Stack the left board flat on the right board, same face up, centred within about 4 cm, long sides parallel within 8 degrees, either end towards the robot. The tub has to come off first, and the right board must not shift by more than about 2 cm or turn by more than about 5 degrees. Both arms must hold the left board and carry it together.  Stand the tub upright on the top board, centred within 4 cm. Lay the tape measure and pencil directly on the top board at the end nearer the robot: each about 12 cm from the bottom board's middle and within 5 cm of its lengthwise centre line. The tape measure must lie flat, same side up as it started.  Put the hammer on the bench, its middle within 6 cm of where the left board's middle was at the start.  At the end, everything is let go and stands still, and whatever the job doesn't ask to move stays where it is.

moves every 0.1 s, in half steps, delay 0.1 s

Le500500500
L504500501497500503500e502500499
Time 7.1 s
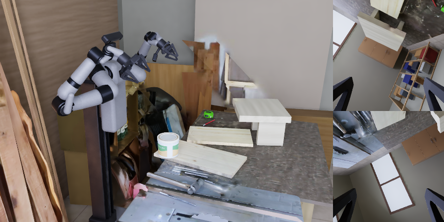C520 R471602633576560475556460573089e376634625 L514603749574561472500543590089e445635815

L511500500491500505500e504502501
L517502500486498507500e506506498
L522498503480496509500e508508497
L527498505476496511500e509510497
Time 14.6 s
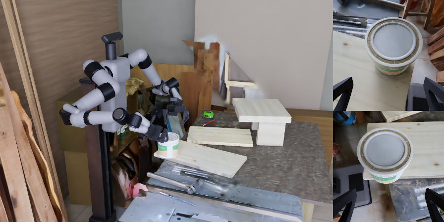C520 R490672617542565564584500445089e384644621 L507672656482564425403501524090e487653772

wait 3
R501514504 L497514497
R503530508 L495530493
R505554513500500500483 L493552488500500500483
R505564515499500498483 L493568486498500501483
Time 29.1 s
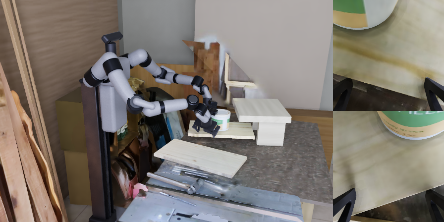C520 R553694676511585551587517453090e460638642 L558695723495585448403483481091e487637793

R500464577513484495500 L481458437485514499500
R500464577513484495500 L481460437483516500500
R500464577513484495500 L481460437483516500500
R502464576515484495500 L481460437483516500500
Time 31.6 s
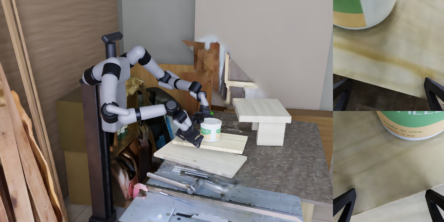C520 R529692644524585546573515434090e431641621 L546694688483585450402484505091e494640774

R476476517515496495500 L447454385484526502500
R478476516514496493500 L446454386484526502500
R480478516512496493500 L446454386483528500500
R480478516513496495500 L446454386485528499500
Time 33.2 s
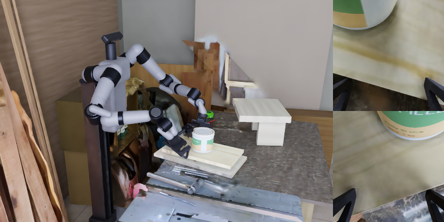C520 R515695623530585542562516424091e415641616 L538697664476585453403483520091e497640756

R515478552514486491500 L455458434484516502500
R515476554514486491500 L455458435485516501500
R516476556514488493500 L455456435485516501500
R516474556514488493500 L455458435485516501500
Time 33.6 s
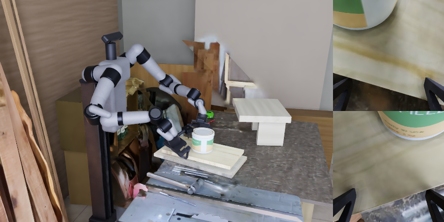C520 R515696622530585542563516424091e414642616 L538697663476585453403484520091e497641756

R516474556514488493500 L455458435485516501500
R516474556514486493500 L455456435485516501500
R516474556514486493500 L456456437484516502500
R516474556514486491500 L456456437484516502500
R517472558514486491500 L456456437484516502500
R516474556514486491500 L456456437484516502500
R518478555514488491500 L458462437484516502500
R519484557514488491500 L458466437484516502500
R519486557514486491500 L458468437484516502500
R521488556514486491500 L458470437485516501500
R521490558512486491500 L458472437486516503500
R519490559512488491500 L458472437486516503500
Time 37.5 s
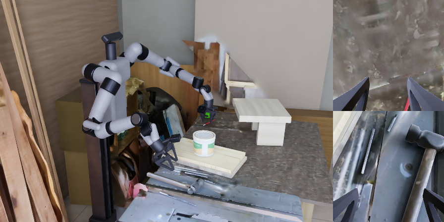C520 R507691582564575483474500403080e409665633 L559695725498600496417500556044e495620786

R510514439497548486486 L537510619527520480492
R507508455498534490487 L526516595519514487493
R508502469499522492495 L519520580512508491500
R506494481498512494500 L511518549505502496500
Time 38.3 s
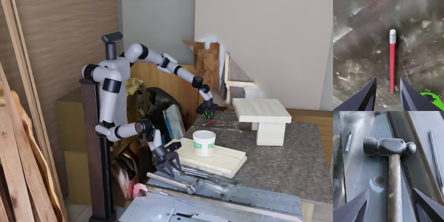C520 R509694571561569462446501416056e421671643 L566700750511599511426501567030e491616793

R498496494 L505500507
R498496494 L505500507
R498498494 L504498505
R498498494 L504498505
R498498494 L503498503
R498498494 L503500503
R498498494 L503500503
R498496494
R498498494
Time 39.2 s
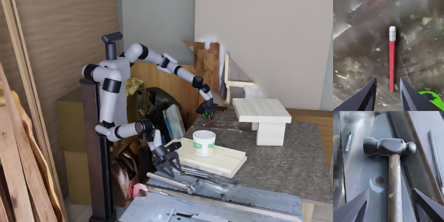C520 R509694570561569462446501416056e421671643 L566700750511599512426501567030e491616793

R498498494
R498498494
R498496494
R498496494
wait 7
R505508496 L501504504
R507514491 L500508506
R513530483 L500518511
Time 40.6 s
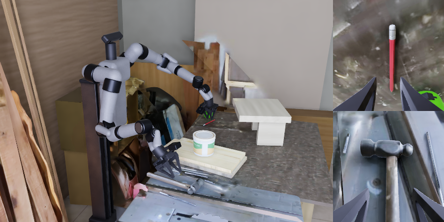C520 R509695569561568460445501417056e421671643 L567700751512599512426501567030e491616793

R523534477501500502500 L500524511502498499500
R529534481 L499524509
R531528486 L499522503
R528522488 L499518496
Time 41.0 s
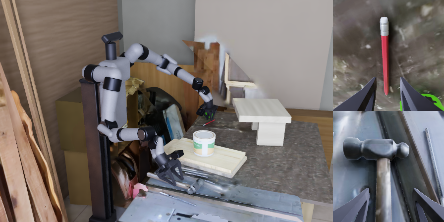C520 R512701563559569459443500418056e424669641 L567704754512598514425500566030e490618793

R528522494 L499518496
R523516498 L499512496
R520510501 L499508496
R514504503500498500460 L501504496500500500471
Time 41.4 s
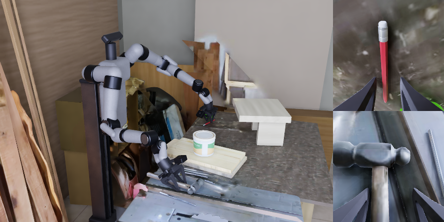C520 R515705561559569459443500418056e428667640 L567707754512598514425500566030e491619792

R512502509500498500460 L501502496500500500471
R507502508500498500460 L499502496500500500485
R501502504500498500477 L499500496498500501495
R501502504500498500480 L499500496498500501495
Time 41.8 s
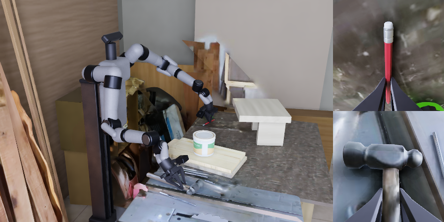C520 R516705561560569459444500417022e429667640 L567707754512598514425500566006e491620792

R503500503500498500480 L499500496500500500495
R503500503500498500480
R503494501 L499492496
R503490501 L497484497
R501478504 L497464497
R502466506 L498446494
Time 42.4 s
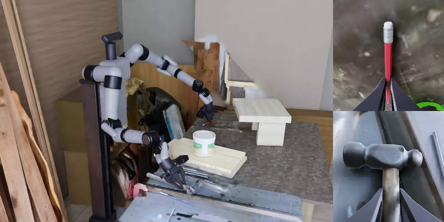C520 R516705562560569459444500417022e429667640 L567706753512598513425500566006e491619792

R504444501 L503432501
R507424495 L501434504
R511402490496500495490 L500450500
R513392489496498495490 L499466498
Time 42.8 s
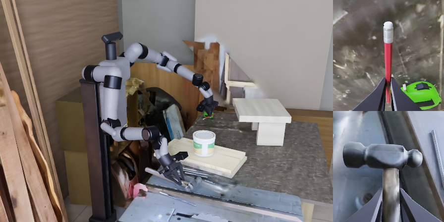C520 R515700563557572461443501417022e428666639 L567696753512598513425501566006e490614794

R516408490495498493490 L497484499
R512428491495498493490 L497490499
R507458495 L497494499
R508472497 L497494497
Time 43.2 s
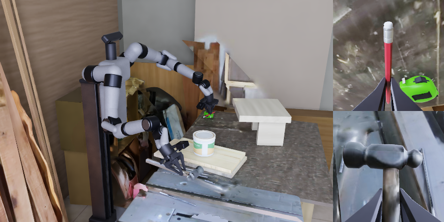C520 R516689562558571460443501418022e430664637 L567693753512598513425500566006e489612795

R507474495 L497494497
R507474495 L497494497
R507474495 L497494497
R507474495 L497494499
R507474495 L499496498
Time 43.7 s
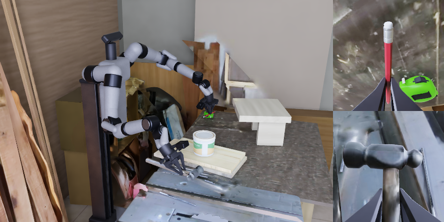C520 R516688563558571461443501418022e430664637 L567693753512598513425500566006e489612795

R507478495
R506484498
R504490499
R502496499
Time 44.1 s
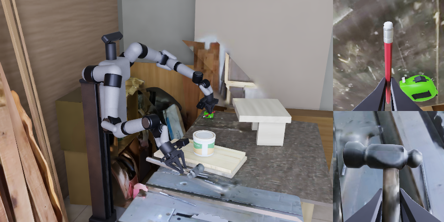C520 R516686562559570460444500417022e430663636 L567693753512598513425500566006e489612795

R502496499
R502496499
R502496499
hold
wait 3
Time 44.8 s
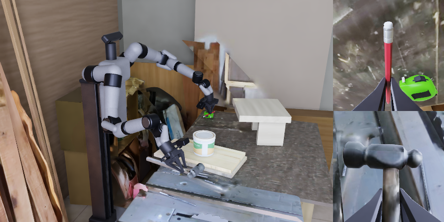C520 R517685562560569460444500417022e430663636 L567693753512598513425500566006e489612795

hold
R501500502 L493498488500508500495
R501498502 L484498474500514500495
R501494504500498500490 L469500443500532500495
R503490503500496500490 L456502425500546500495
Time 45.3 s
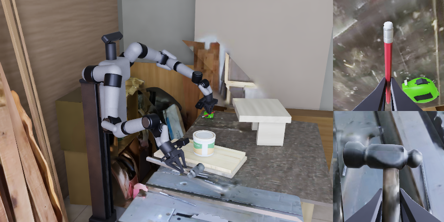C520 R516685562560570460444501417022e430663636 L565692749512599512430500571006e489611795

R504484505498494501490 L445500403500558500495
R504484505498494501490 L443498391499564498495
R507484508500494500490 L441498379499566498495
R509488512500492500490 L437500374498566501495
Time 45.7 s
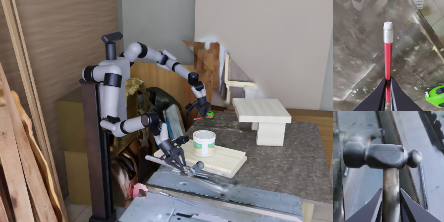C520 R516683562561570462446500416022e429662634 L554692732516598508462499592006e490612793

R509486512498492501490 L438500376498566501495
R506486511498492501490 L438498378497566499495
R507490512500494500490 L436498376497566499495
R506488511500494500490 L434498377499564498495
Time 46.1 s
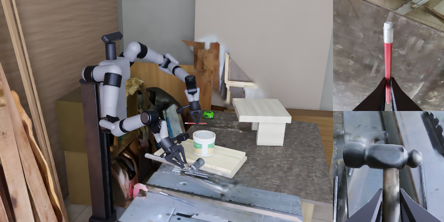C520 R517680563562569464449500414022e428661633 L541692708517599499507499600006e495616785

R506490511500492500490 L434498377500564500495
R508488510500492500490 L437500380500564500495
R508486510498494501490 L439500380498562501495
R508486510498494501490 L436500376498562501495
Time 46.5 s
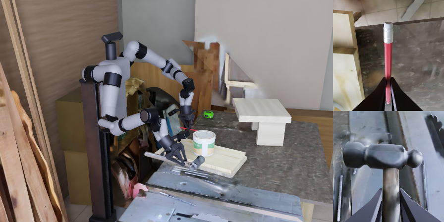C520 R517678564564569466452501412022e427660631 L528691685515599492549499587006e500621769

R509486512500492500490 L442502383498552501495
R507488512500492500490 L448504387498544501495
R506488511500492500490 L461508399498530501495
R506488511500494500490 L470510405498520501495
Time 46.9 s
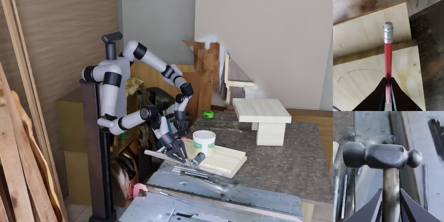C520 R518675565565569469456501410022e427658630 L518692663512599488575499566006e501625749

R506490511499494503490 L476512411498514501495
R509488512499492503490e490486484 L476514415499512503495
R508486510500492500490e490484484 L475520432499508503495
R504486505 L480520446499506503495
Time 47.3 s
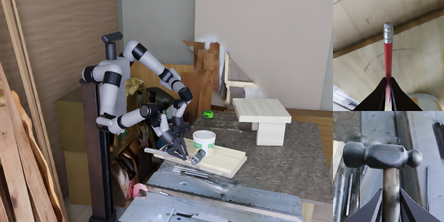C520 R519672567566570473460502408022e425657628 L515694647512598486581498559006e498626733

R501490502498496501490 L486520469
R501490504 L491522486
R503492503 L492518496
R505496507 L496516501
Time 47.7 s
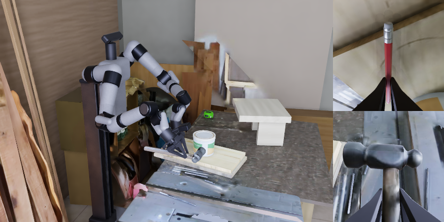C520 R519670567567570473462501408022e425655626 L513697641512598486582499557006e496628726

R505500507 L498510501501502502517
R503502508 L498506501501502502517
R504502505 L496504499499500503514
R504502505 L498504501
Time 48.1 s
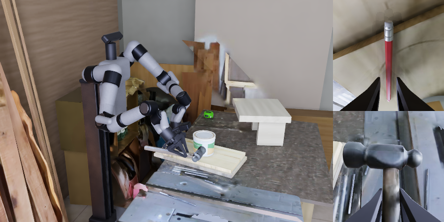C520 R519670567567569473462501408022e425655626 L513698641512598486582498557020e495628725

R502502506 L499506503
R502502506 L496506501
R504502505 L496506501
R508500516500494500490 L496496499
R514496527500492500490 L496486499
R526486554500488500490 L502470512
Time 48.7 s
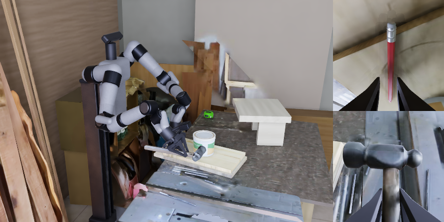C520 R520669568567569474463501407022e425655626 L512697640510598485583500556021e496628726

R535482572501486502490 L515458529502496499500
R549474595500480500490 L533462562501490497500
R555472605499478498490e520494503 L543470589501488496500
R558478613501476497490e523494504 L555486621503484497500
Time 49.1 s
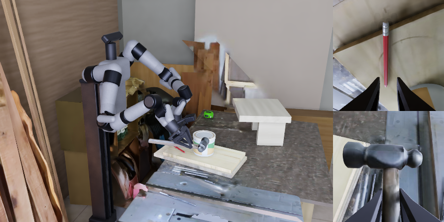C520 R526665582569570482474500403022e427654626 L514689646510598484581502559021e499624734

R556486614500476500490 L563496637503482497500
R558494617500474500490 L562502641501480497509
R562494624501472497490 L559506638501478497509
R563496626501472497490 L556508635500478500513
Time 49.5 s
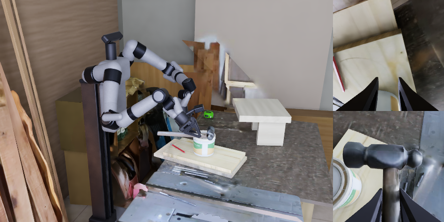C520 R537663604571570495492501400022e432653627 L525686671515598486574499567027e502621756

R565494625499472496490 L553508634498478501508
R566492623499472496490 L554512638499478498512
R565494621501474496490 L554514638501478497509
R565492621501474497490 L554512638500480500513
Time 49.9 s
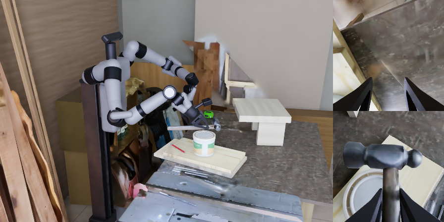C520 R549663629570570509512501401022e440650630 L535687695518597487564499577042e499617777

R567492627501472497490e554466519 L554510636499480498508
R567492625501472496490e555462523 L551510639499480498512
R563494626501474496490 L546512637500480500509
R560510619501478497490 L547512636500478500513
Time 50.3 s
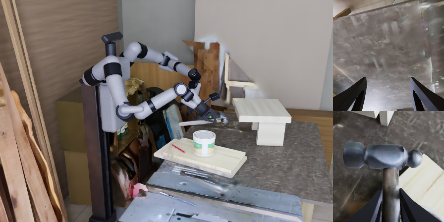C520 R560664652568570522530501405022e450645634 L546687720521597487553500585057e492613791

R558524617501480497490 L549512635502478499508
R550546609501484497490 L549514640502478499512
R547560604501488497490 L549512642500480500509
R543570601501490497490 L547512640500480500513
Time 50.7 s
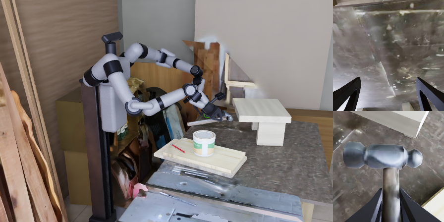C520 R571671671565570529540500409022e459642643 L557687744525596489541500591072e487610799

R542572604503490497490 L544512639502478499509
R541572606504490499490 L537514625501480502510
R540574609504490499490 L535512613501484502506
R536564604502490499490 L522512579501488502506
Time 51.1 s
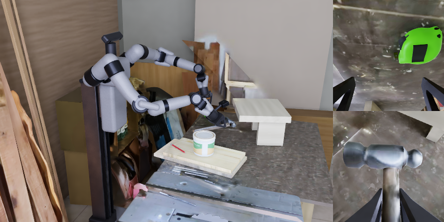C520 R579687686564570531544500410022e466642655 L567688770527596492528500596086e485609802

R533550603504490499490 L512510551501492502500
R526526582503492497490 L499512520
R522504560502494495490 L498508507
R515492541502496495490 L495508504
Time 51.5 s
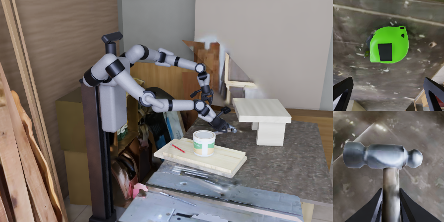C520 R583699699562571534548501412022e472639668 L570688779528596494523499597089e485610802

R507490530 L495508504
R504490522 L495508504
R503492520 L495508504
R503492520 L495508504
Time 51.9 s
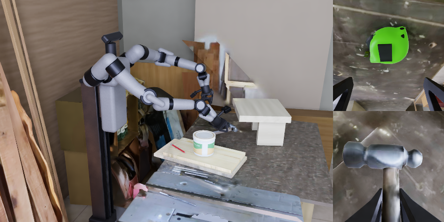C520 R584698701562570535548501412022e473637670 L570688779528596494523499597089e485610802

R503492520 L495508504
R503492520 L495508504
R503492520 L495508504
R502494518 L497504503
R500496513 L499502503
R500500506
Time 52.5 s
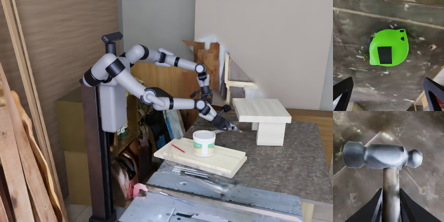C520 R585697702563569536549501413022e473637671 L569689779527596494523499597089e485611802

R499502504
R499502503
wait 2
R499504503 L500506500498502501500
R499508503 L501514502
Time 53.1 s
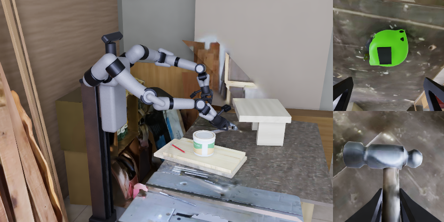C520 R585697703563569536549501413022e473637671 L569689779527596494523499597089e485611802

R499516503 L498528501500506500500
R498522501 L497540497500508500500
R499524503 L499542496500506500500
R498524505 L499538496
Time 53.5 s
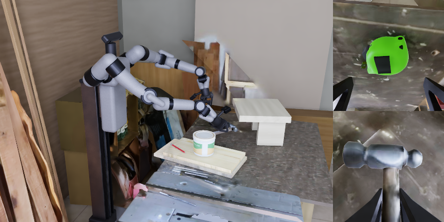C520 R585700702563569535549500413022e474637672 L569695780526596493527499596089e486614801

R496524508 L501530497
R498524507 L501528497
R498524505 L501528497
R497524510 L501526497
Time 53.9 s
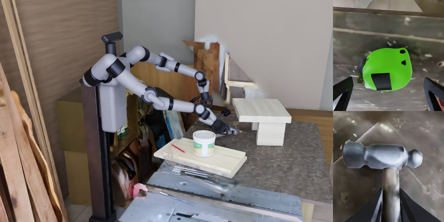C520 R585704702563569535548500412022e474636675 L569701780526596493528499596089e486617800

R497516514 L501518497
R494516513 L501512497
R493514509501498504532 L502504499499502498460
R492514507501498504532 L502502499499502498460
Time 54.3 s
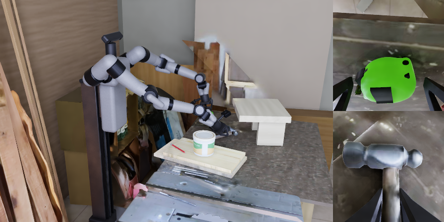C520 R586706702564569535549499413023e475636677 L569704779526596493528499596083e487619799

R491512505501500504527 L502500499500500500465
R489518498499500504508 L502500499500500500478
R487522494 L502500499499500498479
R485524495 L502500499499500498479
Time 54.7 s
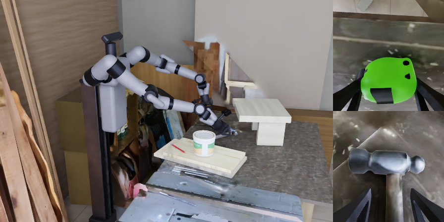C520 R586704704564567537549500413051e475636678 L569704779526596493528500596063e487620799

R487524494
R485512493501500504500 L500492500
R483500489503502501500 L499482498
R485470478501502496500e476524434 L499460498
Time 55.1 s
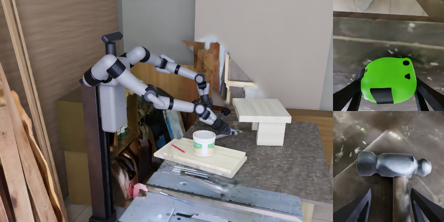C520 R586702707564566540551502414052e474636675 L569704779526596492528500596063e487619799

R482458462500504494500e460550421 L502442499
R475460460502504493500 L508426504
R470474464503504497500 L512424504
R472494465503504501500 L507442502
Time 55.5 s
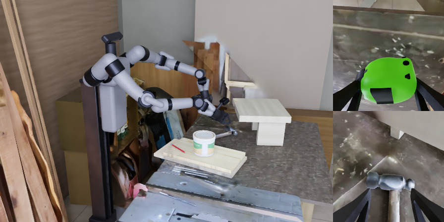C520 R586685706571557542551500414052e470640664 L568696778525596491528501596063e486615801

R480502473501504502500 L504460501
R482520485 L502478499
R483532489498502507500 L504486501
R484540487497502510500 L503490501
